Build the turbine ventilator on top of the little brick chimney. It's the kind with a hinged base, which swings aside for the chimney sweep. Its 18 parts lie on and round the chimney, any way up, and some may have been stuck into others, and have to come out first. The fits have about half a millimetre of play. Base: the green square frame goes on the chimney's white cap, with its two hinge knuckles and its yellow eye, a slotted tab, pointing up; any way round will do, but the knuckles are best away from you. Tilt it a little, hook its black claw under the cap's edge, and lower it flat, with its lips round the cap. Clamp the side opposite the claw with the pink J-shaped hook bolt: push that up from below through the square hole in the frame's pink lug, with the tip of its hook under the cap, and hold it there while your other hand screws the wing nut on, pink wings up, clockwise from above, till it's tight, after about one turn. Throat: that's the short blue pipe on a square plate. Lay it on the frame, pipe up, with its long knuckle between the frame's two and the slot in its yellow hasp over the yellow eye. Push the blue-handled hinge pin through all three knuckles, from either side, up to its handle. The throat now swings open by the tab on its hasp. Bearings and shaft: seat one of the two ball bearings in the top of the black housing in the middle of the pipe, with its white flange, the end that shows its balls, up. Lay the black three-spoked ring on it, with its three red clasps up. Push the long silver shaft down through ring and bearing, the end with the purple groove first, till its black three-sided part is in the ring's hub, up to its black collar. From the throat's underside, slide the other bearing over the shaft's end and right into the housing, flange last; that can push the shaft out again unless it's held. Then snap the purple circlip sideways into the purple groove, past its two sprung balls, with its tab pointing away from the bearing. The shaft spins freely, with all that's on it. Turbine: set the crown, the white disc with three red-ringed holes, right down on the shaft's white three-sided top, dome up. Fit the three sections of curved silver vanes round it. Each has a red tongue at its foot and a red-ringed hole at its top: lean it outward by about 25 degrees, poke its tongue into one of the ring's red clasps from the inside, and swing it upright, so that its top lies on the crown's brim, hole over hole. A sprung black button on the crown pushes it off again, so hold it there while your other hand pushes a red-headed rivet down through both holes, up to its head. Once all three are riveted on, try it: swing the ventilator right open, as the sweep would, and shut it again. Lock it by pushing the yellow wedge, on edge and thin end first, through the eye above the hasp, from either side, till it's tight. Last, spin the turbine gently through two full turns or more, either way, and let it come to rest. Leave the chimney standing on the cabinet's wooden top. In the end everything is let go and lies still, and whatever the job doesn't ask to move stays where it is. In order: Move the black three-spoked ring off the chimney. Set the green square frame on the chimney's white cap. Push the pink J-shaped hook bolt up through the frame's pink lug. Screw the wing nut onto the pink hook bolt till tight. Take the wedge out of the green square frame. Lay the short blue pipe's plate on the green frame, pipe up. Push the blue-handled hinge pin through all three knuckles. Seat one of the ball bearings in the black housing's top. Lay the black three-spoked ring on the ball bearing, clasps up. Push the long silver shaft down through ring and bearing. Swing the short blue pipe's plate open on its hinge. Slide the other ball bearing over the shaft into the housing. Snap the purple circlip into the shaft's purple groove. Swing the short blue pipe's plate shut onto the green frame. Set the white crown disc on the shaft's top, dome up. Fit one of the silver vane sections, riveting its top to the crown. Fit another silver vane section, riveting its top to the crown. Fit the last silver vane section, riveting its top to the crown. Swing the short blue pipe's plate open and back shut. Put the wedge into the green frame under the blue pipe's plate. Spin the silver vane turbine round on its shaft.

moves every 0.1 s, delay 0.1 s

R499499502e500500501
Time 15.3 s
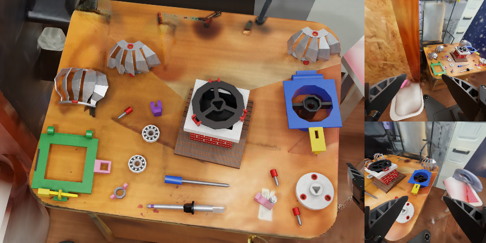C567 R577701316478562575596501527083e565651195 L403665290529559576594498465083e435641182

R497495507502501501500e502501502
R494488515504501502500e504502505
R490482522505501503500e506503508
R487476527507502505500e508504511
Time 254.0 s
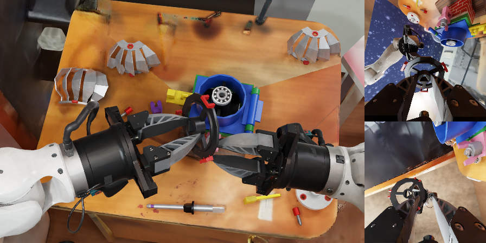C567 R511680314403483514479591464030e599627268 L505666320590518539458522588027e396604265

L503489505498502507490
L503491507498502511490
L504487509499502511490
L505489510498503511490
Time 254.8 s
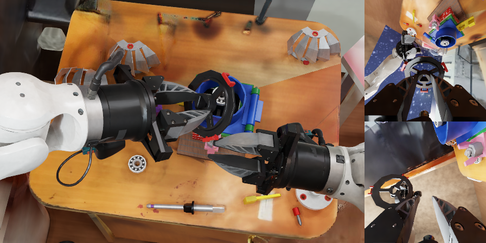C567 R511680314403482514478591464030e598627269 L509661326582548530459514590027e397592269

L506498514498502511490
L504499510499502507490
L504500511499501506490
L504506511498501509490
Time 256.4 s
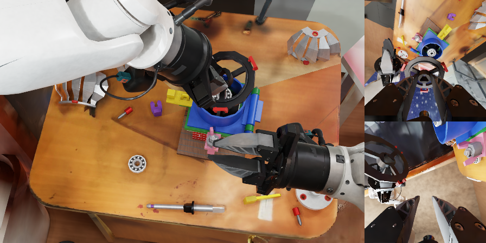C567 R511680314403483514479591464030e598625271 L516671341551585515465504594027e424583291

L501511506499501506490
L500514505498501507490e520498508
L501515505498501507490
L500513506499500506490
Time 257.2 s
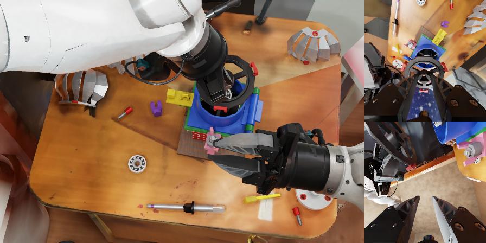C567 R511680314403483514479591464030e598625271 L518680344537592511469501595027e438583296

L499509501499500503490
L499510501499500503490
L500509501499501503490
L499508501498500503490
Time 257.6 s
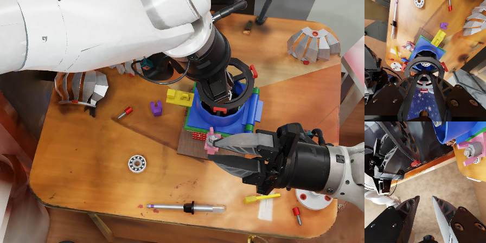C567 R511680314403483514479591464030e598625271 L518683345533594510470501595027e441584297

L499507500499500503490
L499507501
L500506500499500502490
L499506500e509499501
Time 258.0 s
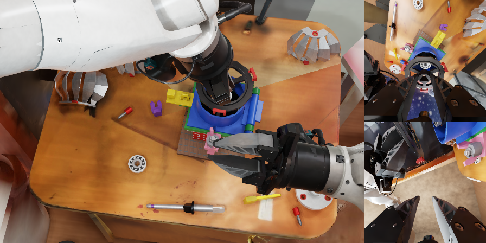C567 R511680314403483514479591464030e598625271 L518685345530595509470501595027e444585297

L499505500499500502490
L498504502
L500503502500500501490
L499504501499500502490
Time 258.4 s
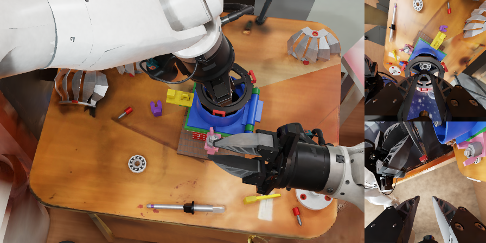C567 R511680314403483514479591464030e598625271 L518687346528596509470500595027e447585298

L500505499
L500505500499500501490
L499506500499500502490
L499505500
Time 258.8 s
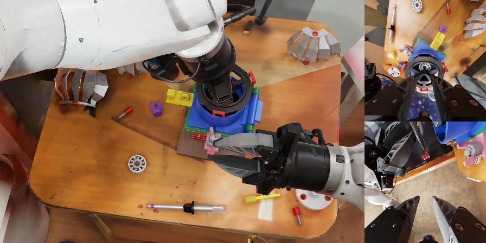C567 R511680314403483514479591464030e598625271 L518689346526596507471501596027e449586298

L499505500500500501490
L499505500499500502490
L500503500
hold
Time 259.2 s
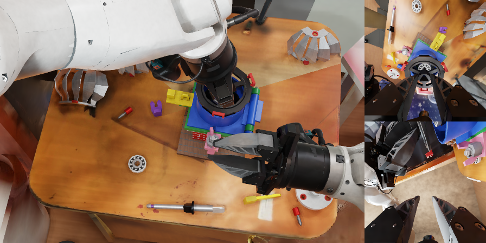C567 R511680314403483514479591464030e598625271 L518690346524597507471500596027e451586298

L498501500
L499501499
L499501499
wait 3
L499503499
L499504500
L499504500
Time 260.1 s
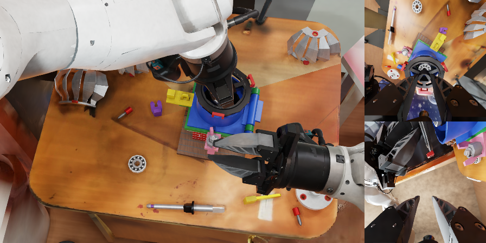C567 R511680314403483514479591464030e598625271 L518690346524597506471501596027e451587298

L500504501
L500503500
L500503500500500499490
L500503500
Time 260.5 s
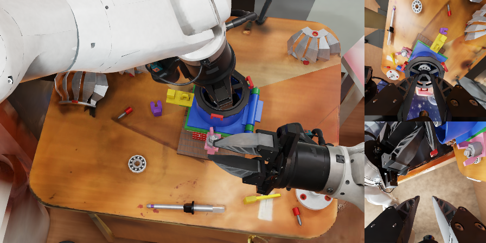C567 R511680314403483514479591464030e598625271 L518692346524597506471501596027e451588298

L500504500
L500504500
L500504500
L500503500
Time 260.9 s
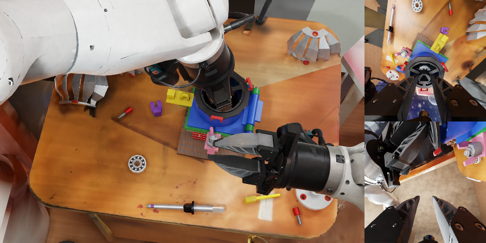C567 R511680314403483514479591464030e598625271 L518693345525597506470502596027e451589298

L500502501
L501503501
L501503500
L501502500
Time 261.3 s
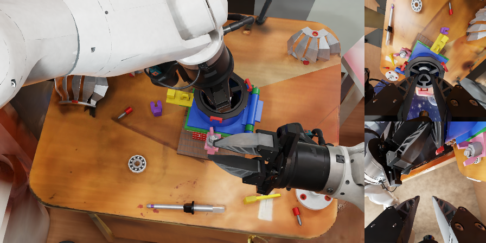C567 R511680314403483514479591464030e598625271 L518694346525597506470501596027e451590298

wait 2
L500502499
L500502499
L500501498
L499501498
L499502498
L500502499
L500501499
L499501498
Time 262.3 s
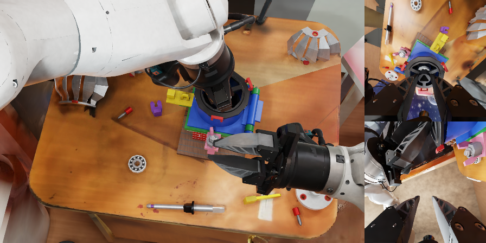C567 R511680314403483514479591464030e598625271 L518694346525597507470501596027e452590298

L499502498
L500502498
L500501499
hold
L500502499
L500502498
L499501498
L499501498
L499502498
L500502499
L500501499
L499501498
L499502498
L499502498
L500501499
L500501499
R506500502498503497500 L500502498499500500519
R511501504496505494500 L499502498499500500519
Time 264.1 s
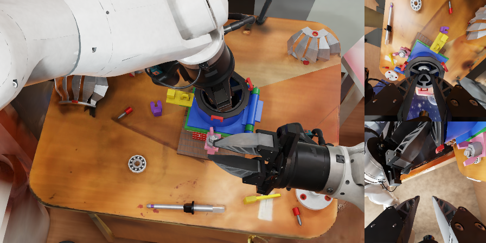C567 R512680314403485516480591464030e599624270 L518694346525597506470501596029e451590298

R514501504495505493500 L499501499500500500515
R509500502497504496500
R510499502497504496500 L500496500
R512501503496504495500 L500493501
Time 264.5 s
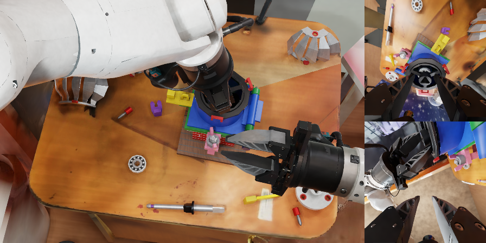C567 R517681316403494524485590459030e605619267 L517695345525597506471502596044e451590298

R514500504497505495500 L499491501
R513501504497505495500 L499491500
R508500502498502497500 L500493501
R508500502498502497500 L500491498501500501475
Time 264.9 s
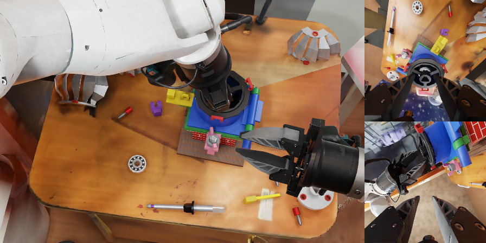C567 R522681318405501530488589457030e609615264 L516693345525597506471501596044e450587298

R511501503497504495500 L499488495501500502475
R514501504497504495500 L500485494502501501486
R513500503497504496500 L499486494502500501500
R511500503497504496500 L499488494501500501500e500483498
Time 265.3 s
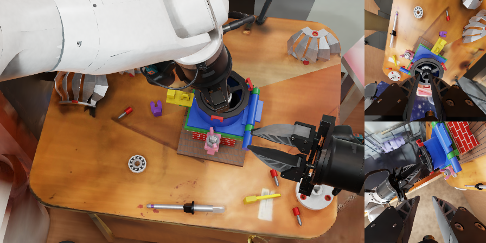C567 R527682319407509535491588453030e613612262 L515688343522597508470499596020e448583297

R511500502497503496500 L500491491502501502500e502483498
R511500503497503496500 L499494489504501505500
R512501504497503496500 L499496485503501505500
R511500503498503496500 L500495485504501504500
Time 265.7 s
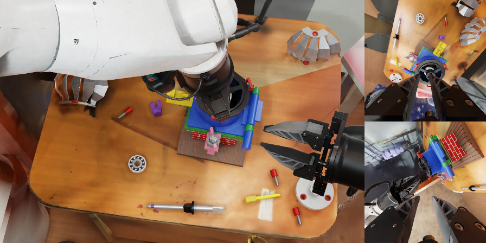C567 R532683321409517539494586449030e615608259 L515686338516598512471493596020e448578297

R511500503498504496500 L500495486504500503500
R508500502498503497500 L501496487502501502500e507484498
R507500502498502497500 L501498489502501503500e512483498
R508500502498503497500 L499500490504501504500
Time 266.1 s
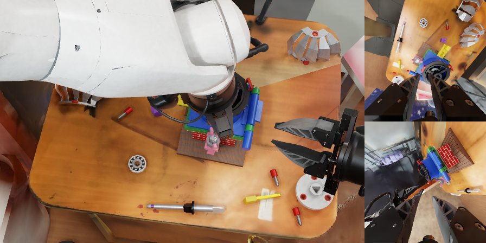C567 R536683322412522542496585447030e617606257 L514685334513598516472489595020e448575296

R508500502498503497500 L499503486503501504500
R507501502497502497500 L499503485503501504500
R508500503498503497500e505498489 L501502485503502504500e513489498
R508500502498503496500e505498488 L501502485503502504500e515487497
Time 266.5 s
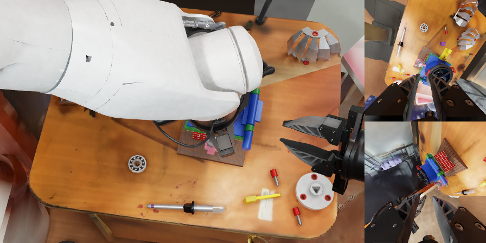C567 R539684323415528545498583445030e619604254 L514687329507598520474482595020e451573296

R507500501498503497500 L499502488503501504500
R506499502498503497500 L498505488503501503500
R506499502498503497500 L499506488503502503500
R506499502498502497500 L500508486502502503500e514497499
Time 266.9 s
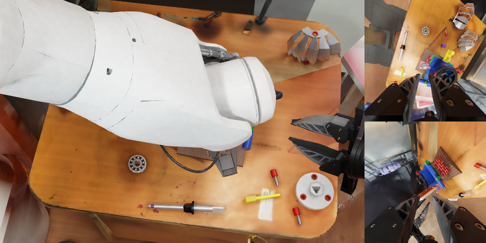C567 R543684324419534548500581442030e621602251 L513688323502597525477476594020e456570295

R506500502498502497500 L500508486502501503500e516497498
R506499503499503497500 L499506489503501504500
R506499502498503497500 L499507489503502503500
R506499502498502497500 L499508487502502503500
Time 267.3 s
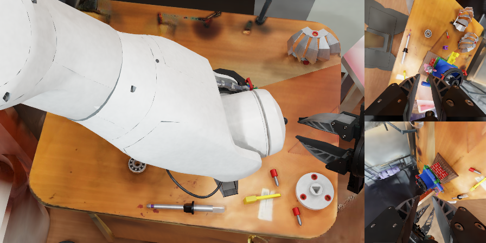C567 R545685325423540550502579439030e621601249 L513692318498596529480471594020e461570295

R504498502 L499506490
R501498501 L500507492502501502500
L499509492503501503500
Re501504495 L499511488502502503500
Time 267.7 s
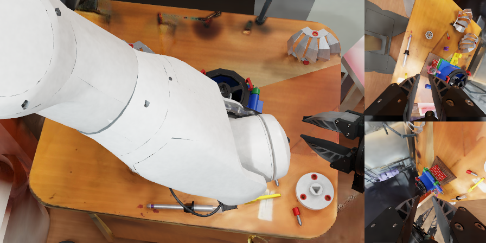C567 R547685325424542550502579438030e622600248 L513694315495595532482468593020e464572295

Re501504495 L500511490502502502500
L499511490502502503500
L499511490502502503500
L500511490502502502500
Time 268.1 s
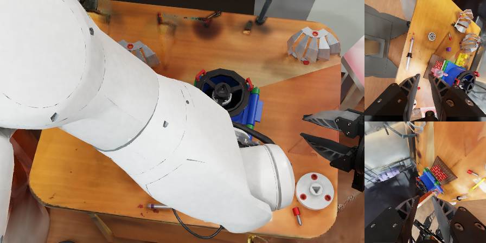C567 R547684325424541550502579439030e622601247 L512699311492593536487463592020e468576295

L499508492
L499508493501501502500
L499510494502501503500e501517502
L500513492502502502500e500521503
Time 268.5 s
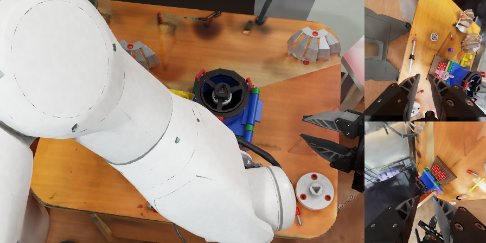C567 R546685325424541550502579438030e622601247 L511703308489592538490461591020e471580295

L501513493502502501500
L501512493502502502500
L501512493502501503500
L500511494502501502500e499521501
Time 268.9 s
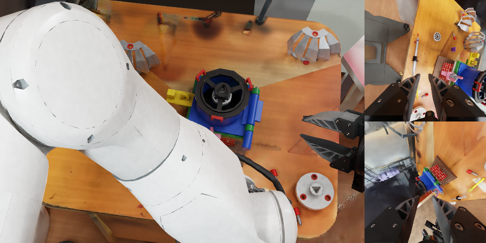C567 R546685325424541550502579438030e622601247 L512708305488591541493458591020e472586295

L500508496502501501500e493519502
L500508496501501501500
Re501504495 L502508497
Re501504495 L500509498502501501500
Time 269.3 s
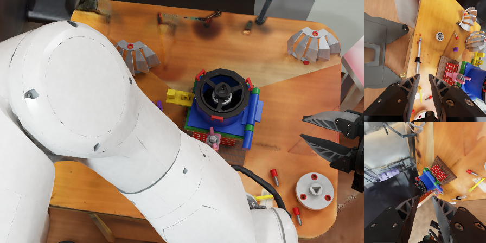C567 R546685325424542550503579438030e622601246 L512712303487589543496456590020e472593295

L500508498502501501500e498515499
L500507497501501501500e496515500
L501505498
L502504499501501501500
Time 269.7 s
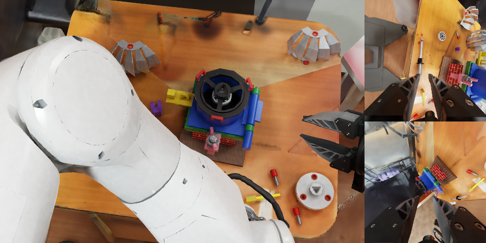C567 R546685325424541550502579438030e622602245 L511715302486588545498454589020e472598295

L501504499
L500505499e497510499
L500504500501501500500e496510500
L500503499
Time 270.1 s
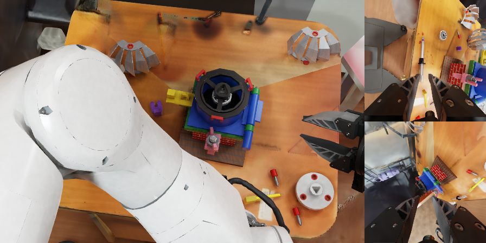C567 R546685325424541550502579438030e622602245 L511717301486588546500454589020e473600295

L501503499501500501500
L500503499
L500503499
L500503500501501500500
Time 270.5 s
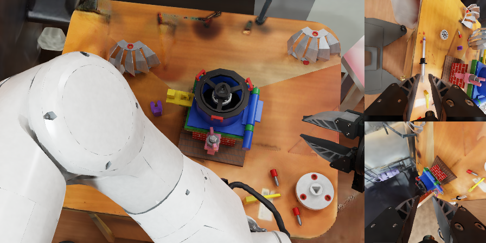C567 R546685325424541550502579438030e622602245 L511719301485587547501453588020e473603294

L501504499
L500504499e497509499
L500503500501500501500e497509499
L500503499
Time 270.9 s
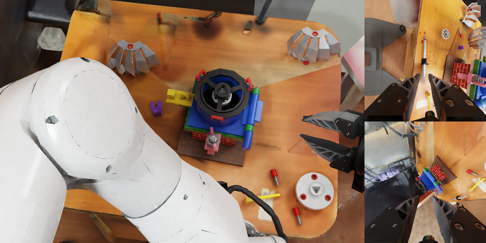C567 R546685325424541550502579438030e622602245 L511720300485586548502452588020e473605294

Re500504495 L502502498501501500500
Re500504495
hold
hold
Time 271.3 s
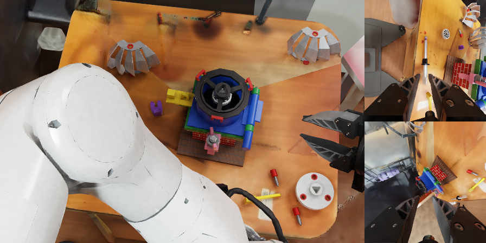C567 R546685325424541550502579438030e622603244 L511721300485586549503451587020e473606293

hold
hold
L500504502
L499507504
L498507505499499501500
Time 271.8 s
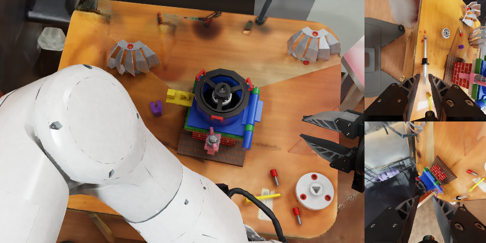C567 R546685325424541550502579438030e622603244 L511722301486586549503451587020e473607293

L499506505
L499506505
L498506503
L499505503
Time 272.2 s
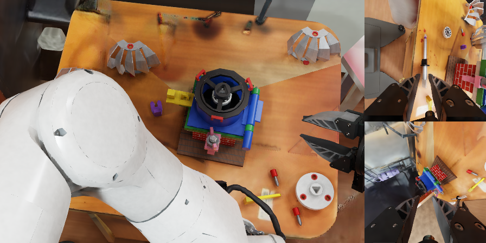C567 R546685325424541550502579438030e622603244 L511725302485586548503451587020e473608293

L499504503
L499504502
L499504502
L499504502
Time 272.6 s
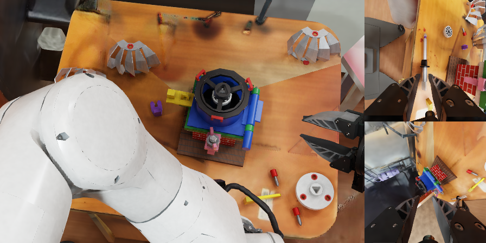C567 R546685325424541550502579438030e622603244 L510726303485586548503451587020e473609293

L500502502
L500502501
L500503502
L499504502
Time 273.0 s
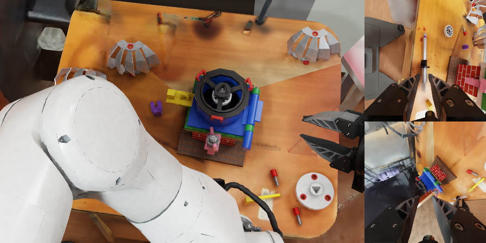C567 R546685325424541550502579438030e622603244 L510727304485586548503452587020e473610292

L499503502
L499503502
L499504502
L499503501
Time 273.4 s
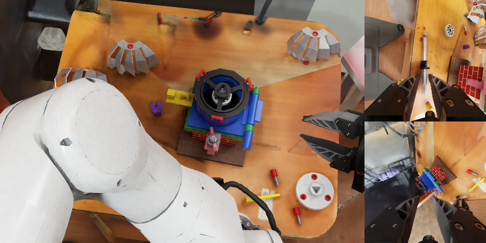C567 R546685325424541550502579438030e622603244 L510728305485586548503451587020e473610292

L500502501499499500500
L500502502
hold
hold
